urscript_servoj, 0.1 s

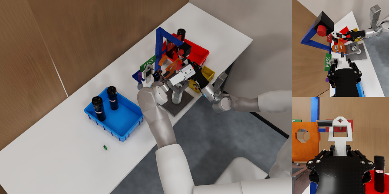R joints 28 9 -49 -48 7 -51 -44, 598 -129 191, 90 -2 44, -2 -100 1, 26. L joints -66 39 61 -78 -14 6 -49, 581 56 275, 39 -71 -58, -82 2 -57, 45. Camera 168 610 1183, 37 -40 -84, -73 -68 0
servoj([0.4875, 0.1580, -0.8477, -0.8353, 0.1208, -0.8859, -0.7744]) # right
rq_move(165) # right
servoj([-1.1564, 0.6835, 1.0618, -1.3655, -0.2479, 0.0977, -0.8621]) # left
rq_move(98) # left

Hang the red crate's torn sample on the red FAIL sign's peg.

servoj([0.4944, 0.1503, -0.8467, -0.8118, 0.1240, -0.8987, -0.7701]) # right
rq_move(255) # right
rq_move(96) # left
